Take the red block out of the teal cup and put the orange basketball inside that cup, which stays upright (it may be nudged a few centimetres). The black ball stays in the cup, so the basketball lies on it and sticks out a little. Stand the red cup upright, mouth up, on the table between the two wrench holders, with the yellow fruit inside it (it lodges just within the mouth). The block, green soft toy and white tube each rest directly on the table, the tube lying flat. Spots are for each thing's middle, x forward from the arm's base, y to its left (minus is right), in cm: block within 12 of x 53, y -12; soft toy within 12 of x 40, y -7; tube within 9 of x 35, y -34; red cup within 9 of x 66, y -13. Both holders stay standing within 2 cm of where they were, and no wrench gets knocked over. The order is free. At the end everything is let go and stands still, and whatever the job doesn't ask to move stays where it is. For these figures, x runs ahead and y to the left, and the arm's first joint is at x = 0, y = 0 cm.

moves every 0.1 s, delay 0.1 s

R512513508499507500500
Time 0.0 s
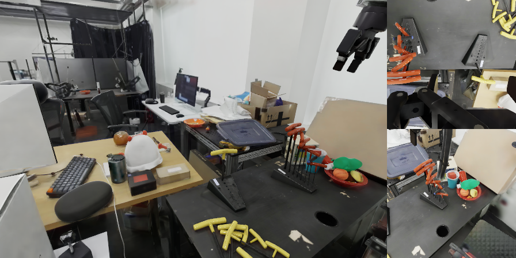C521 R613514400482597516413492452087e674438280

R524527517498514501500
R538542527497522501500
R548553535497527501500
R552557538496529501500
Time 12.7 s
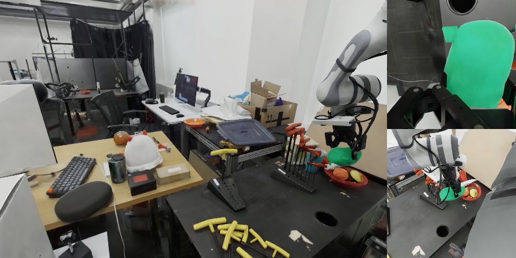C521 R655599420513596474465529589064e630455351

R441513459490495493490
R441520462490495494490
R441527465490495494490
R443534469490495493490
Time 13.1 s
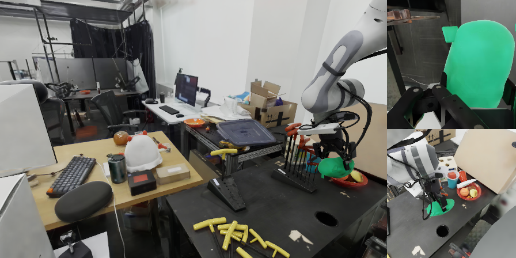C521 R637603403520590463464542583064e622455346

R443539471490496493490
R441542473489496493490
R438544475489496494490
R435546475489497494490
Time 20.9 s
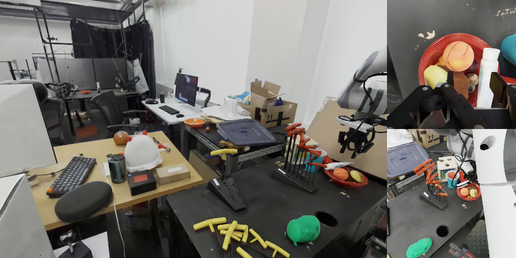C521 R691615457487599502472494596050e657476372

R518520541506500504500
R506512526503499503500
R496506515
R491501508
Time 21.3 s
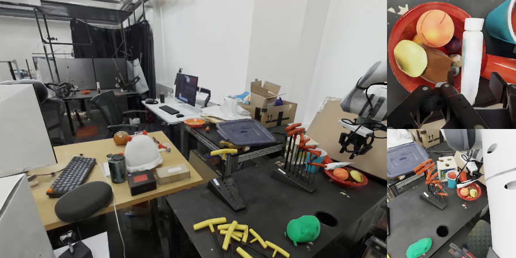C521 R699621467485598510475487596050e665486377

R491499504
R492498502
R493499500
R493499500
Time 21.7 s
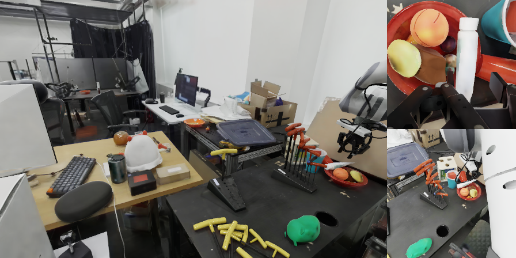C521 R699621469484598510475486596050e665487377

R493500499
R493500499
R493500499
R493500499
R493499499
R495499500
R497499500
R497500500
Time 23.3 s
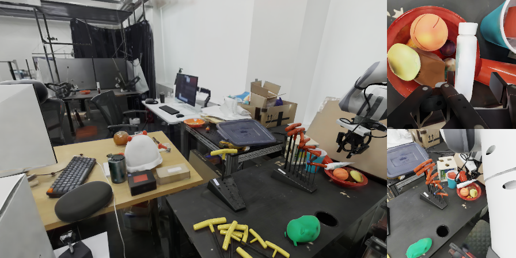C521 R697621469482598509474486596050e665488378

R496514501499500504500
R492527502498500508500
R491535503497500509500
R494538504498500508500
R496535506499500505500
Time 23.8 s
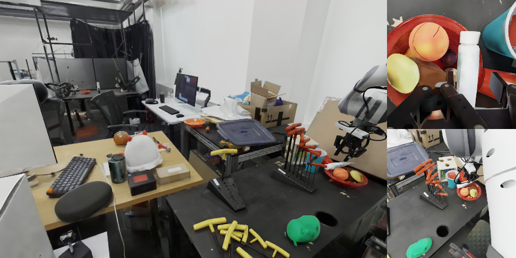C521 R694627468476597506474487596050e667492379

R496531507
R495526508
R494523507
R496518507
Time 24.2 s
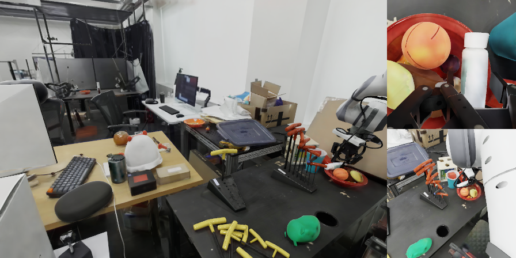C521 R692636469473596505474488596050e669501380

R498514506
R501508505
R502504505
R503502504
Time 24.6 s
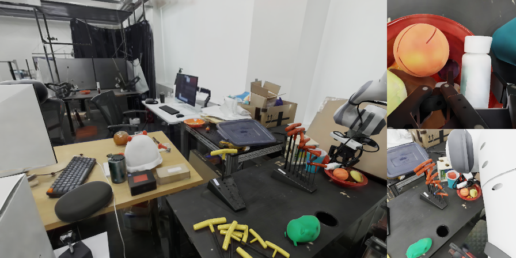C521 R691640469472596505474488596050e669505381

R503500504
R502500503
R502501502
R502501502
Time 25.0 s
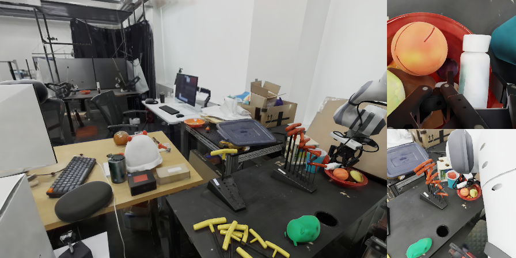C521 R691640470472596505474487596050e669505381

R502501502
R502501502
R502501502
R502501502
R502501502
R502501501
R502501501
hold
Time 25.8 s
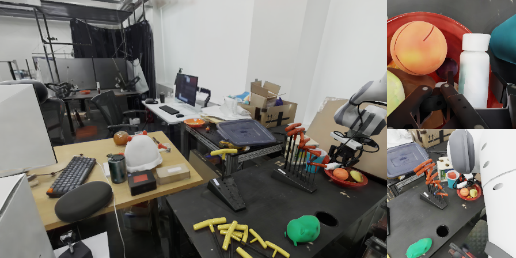C521 R691641470472596506474487596050e669505381

hold
hold
R501500501500501499460
R501500501500501499460
R501500501500501499460
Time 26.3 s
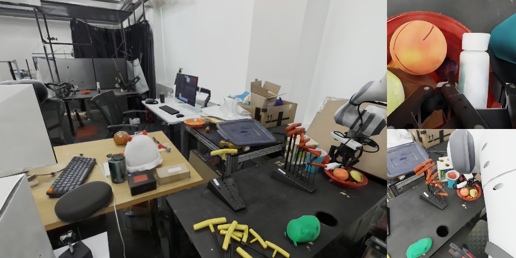C521 R691641470472596506474487596043e670505381

R501500500500500499462
R500501500500500499465
R500501500500500499465
R500501500500500499465
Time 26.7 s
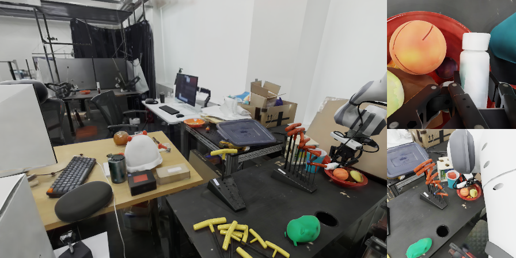C521 R691641470472596506475486596035e670505381

hold
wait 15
R505484497
R510468496
R514450493
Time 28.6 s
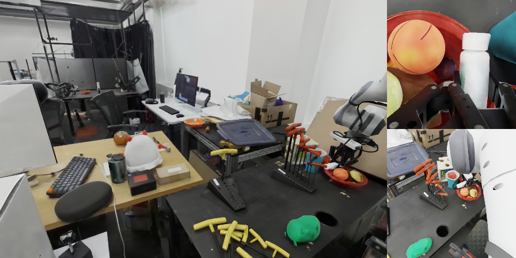C521 R692640471473596506474487596035e670504381

R514435489
R505431471499502502490
R494434453499503503490
R481451431498504504490
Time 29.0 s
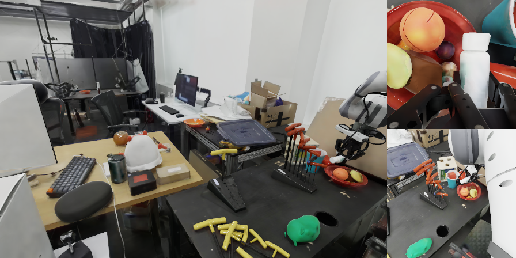C521 R698629470476597508476486596035e670496379

R472466418499504503490
R463479412500505503490
R457485411501505503490
R450487415501505503490
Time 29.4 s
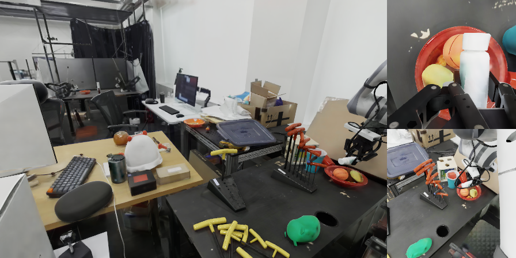C521 R694623451476597507481488598035e667479373

R447487419502505503490
R444491426502505502490
R443494432502505502490
R451502445502504502490
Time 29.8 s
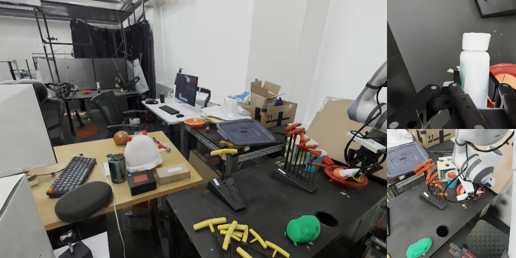C521 R680626430476597508488489599035e663469368

R460508457502504502490
R473514473503502502490
R483519484503501502490
R491525494503501502490
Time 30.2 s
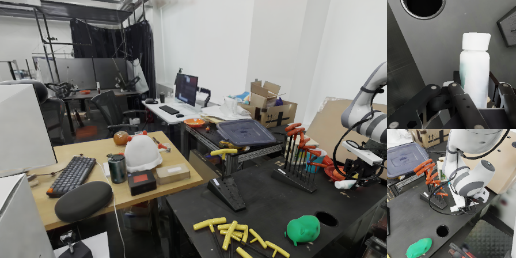C521 R667631416476597508491489599035e661468368

R496530499503501502490
R498534506503500501490
R498536511503500501490
R498535513503500501490
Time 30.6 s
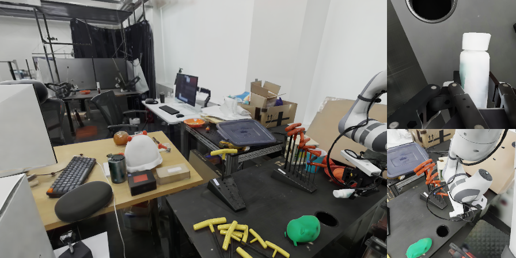C521 R665640413476597508491490599035e664474371

R498534514503501501490
R499526513504501502490
R499519513504501502490
R500509513504501502490
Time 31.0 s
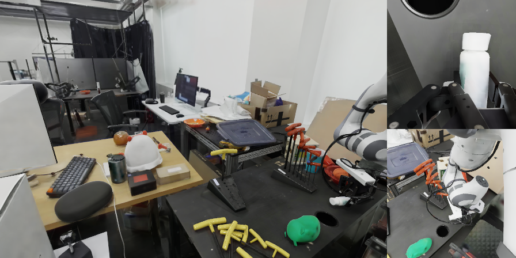C521 R664650413476597508491490599035e665483375

R501502512504501501490
R500497512504501501490
R499496510503501501490
R499495509503501501523
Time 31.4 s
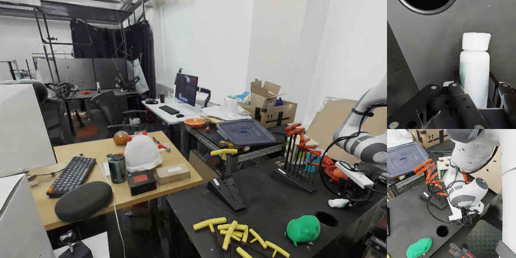C521 R665652414476597508491489599035e666486377

R500496508503501501523
R500496508503501501523
R499496508503501501517
R499496508503501501508
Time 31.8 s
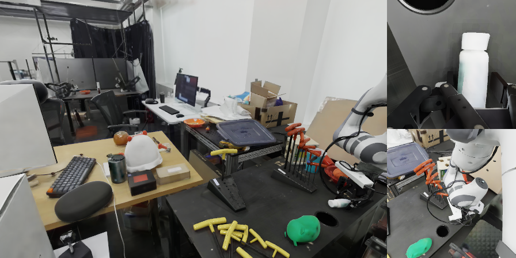C521 R665652414476597508491489599055e666486377

R499496508503501501500
R499496508503501502500
R499496508503501502500
R500496507
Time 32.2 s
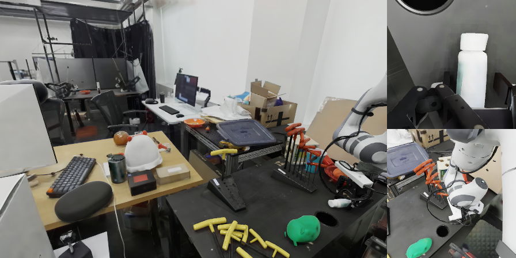C521 R665652415476597509491489599059e666486377

R500496506
R499497505
R499497505
R498497505
R498497505
R498497505
R499497504
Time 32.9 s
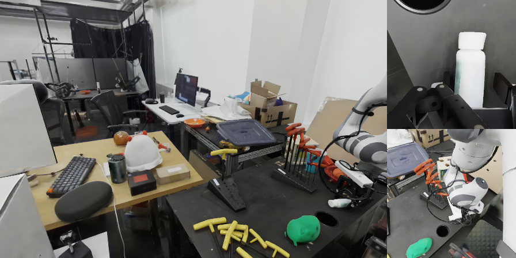C521 R665652415476597509492488599059e666486376

R499497504
R500497503
R499498502
R499498501
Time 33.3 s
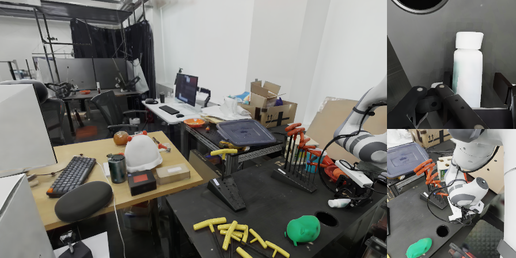C521 R665652416475596511492487599059e667486376

R499498501
R499498501
R499498501
R499498501
R499498501
R499498501
R499498501
R499498501
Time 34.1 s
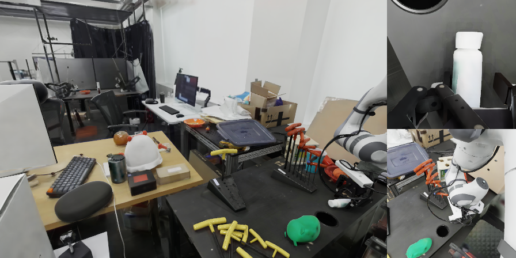C521 R665652416475596511492487599059e667486376

R499498501
R498498501
R498498500
R498498500
R499498500
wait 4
R503484498
R507469496
R509452494501495499500
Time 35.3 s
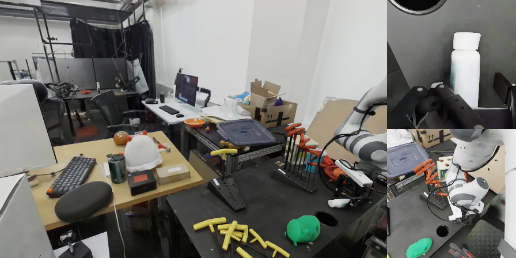C521 R665650417474596512492486599059e667483375

R509439491502490498500
R506428492504481496500
R503422493505474494500
R508432508507468493500
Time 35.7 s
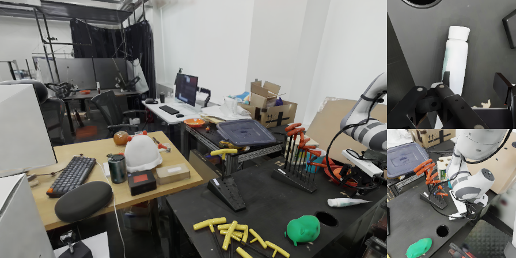C521 R669637419475596514481481596059e667473370

R514444522508464492500
R522464537508464492500
R528482547508465492500
R531494556507466492513
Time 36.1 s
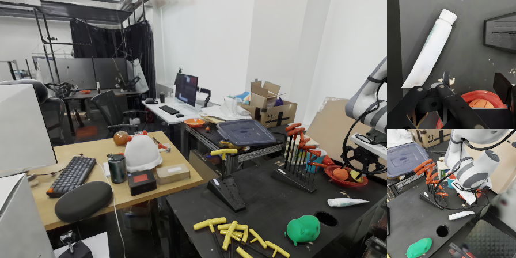C521 R674619430477596516445474580059e664463363

R533501564508467492513
R533507569508467492510
R532511571508467492500
R532512572507466492500
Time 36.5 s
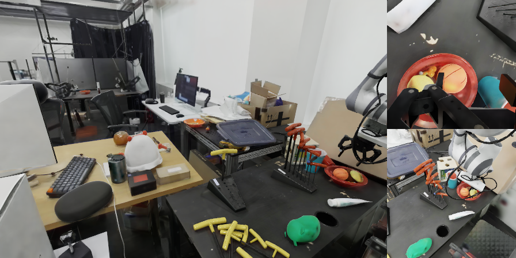C521 R682615446478596518424472558072e666466366

R533513574507466492500
R533512575508467492500
R533512576508467492500
R529513568507470492500
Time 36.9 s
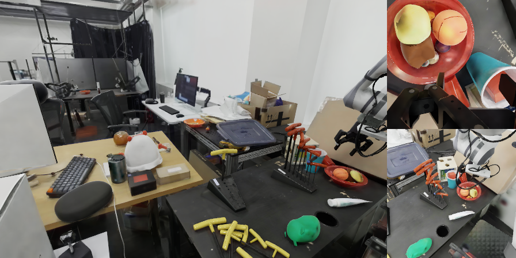C521 R691614466479596520408473528071e670476371

R524514561506474493500
R514515542504483495500
R506515527502490497500
R501514515500494498500
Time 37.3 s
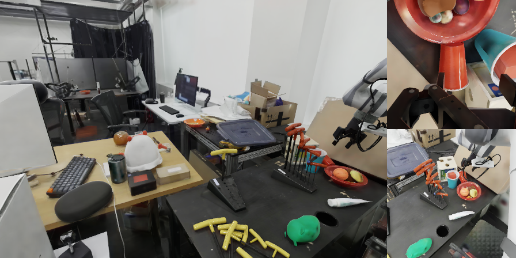C521 R698614480479595522403477505071e674487375

R498512509499496498500
R498509506499497498500
R498508504499497498500
R497508503499498498500
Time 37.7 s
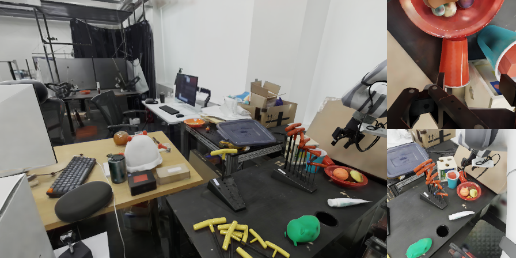C521 R699616483479595522403478502071e675490376

R497509503498498498500
R497509503498498498500
R497509503498498498500
R497509502
R497509502
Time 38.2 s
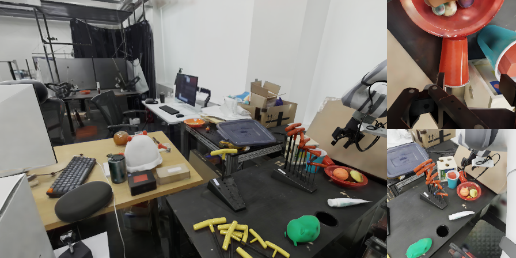C521 R699616483479595522402478501071e675490376

R498508502
R498507502
R498505502
R498505502
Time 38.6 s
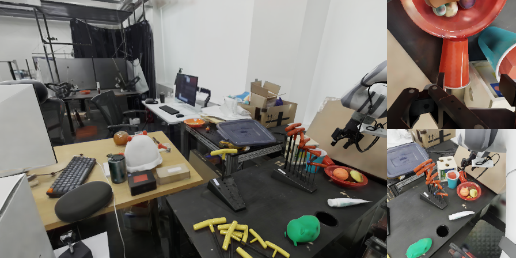C521 R699616483479595521402478500071e675491376

R498504502
R498504502
R498503502
R498503501
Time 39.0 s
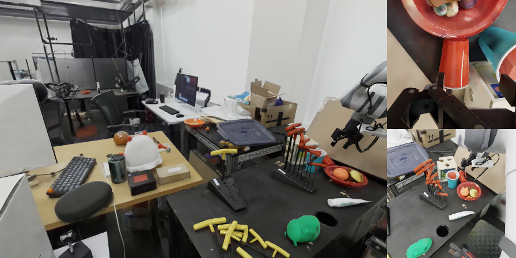C521 R699617483479595521402479500071e675491377

R498503501
R498503501
R498503501
R498503501
R498503501
R498503501
R499502501
hold
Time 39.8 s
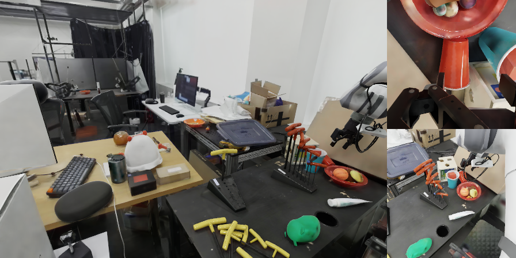C521 R698617483479596521402479500071e675492377

hold
hold
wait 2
R502513502502501504500
R504527505503502507500
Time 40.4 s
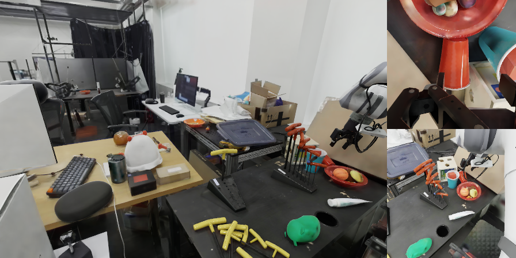C521 R698618483480596520402479501071e675493377

R506539508505502510500
R509547511506503513500
R508547513507502513500
R507543515508502513500
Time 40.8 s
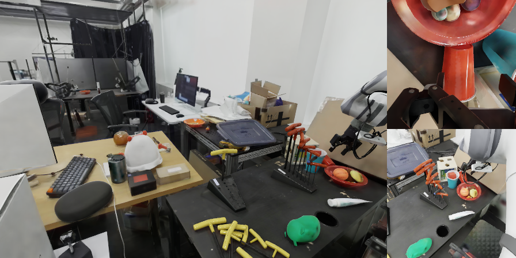C521 R699628483473594522404472503071e679501378

R502534516507501510500
R498526517506500506500
R495520516506499504500
R492517516505499503500
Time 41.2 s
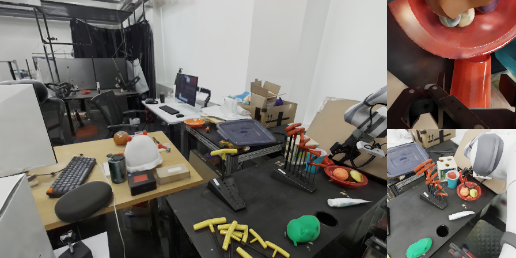C521 R701639485467591525407465505071e684515377

R491517513504499502500
R492517511504499502500
R492518510503499501500
R491519510503500501500
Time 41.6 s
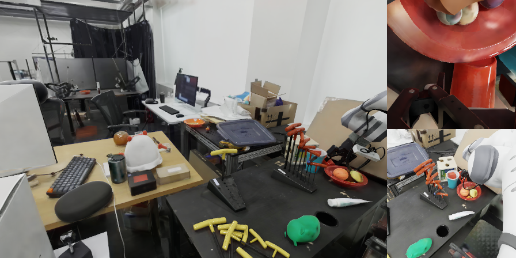C521 R698645487466590526407463503071e683522377

R493516510503500501500
R494513509
R496508508
R498503507
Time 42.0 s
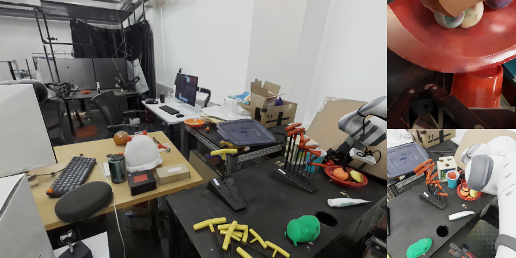C521 R696649488465590526407463502071e682528377

R499500506
R499499505
R499499504
R499499503
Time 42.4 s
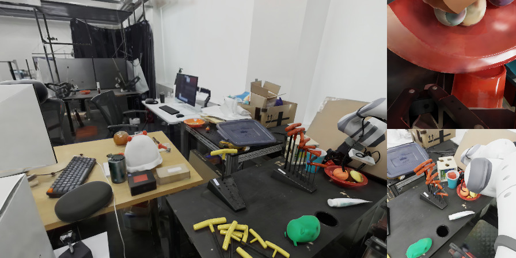C521 R696650489465590527407463502071e681530376

R499500503
R499500502
R499500502
R499499502
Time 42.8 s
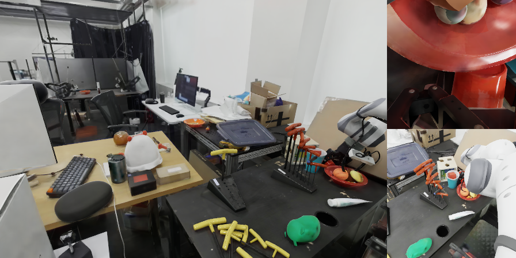C521 R696650489465590527407463502071e681531376

R498499502
R498499501
R498499501
hold
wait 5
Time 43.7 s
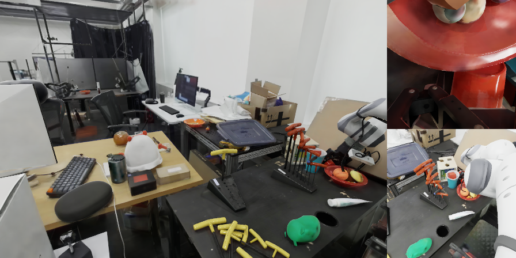C521 R696650489465589528407463503071e681531376

hold
R500500500500499500460
R500500500500499500460
R500500500500499500460
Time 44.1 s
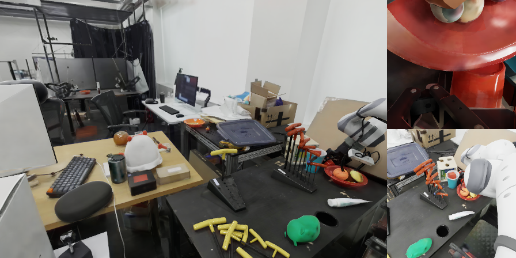C521 R696650489465589528407462503064e681531376

R501500499500499500460
R501500499500499500460
R501500500500499500460
hold
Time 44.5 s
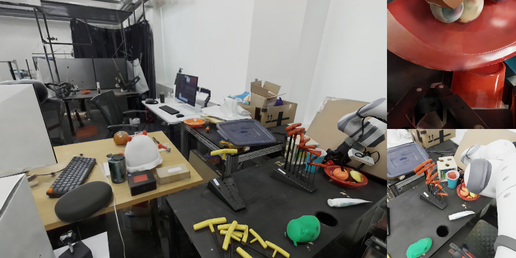C521 R696650489464589528408462503060e681531376

hold
hold
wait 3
R502501499
R502501499
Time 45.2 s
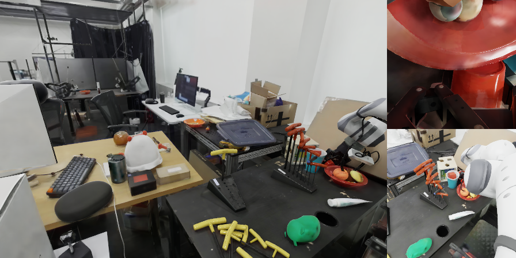C521 R695650490464589528408462503060e681531376

R502501499
R502500499
R502500499
R502500498
R502500498
R502500498
R502500498
R502500498
R501500498
R501500498
R501500499
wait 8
R502489500
R503477501
R504466502
R504458501
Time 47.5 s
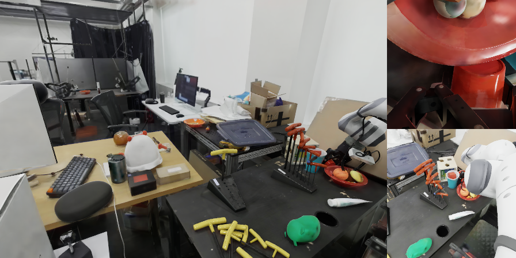C521 R697648490465589529407462502060e681530376

R502452497498500498490
R500451493497500497490
R498442485494499491490
R497435480492499485490
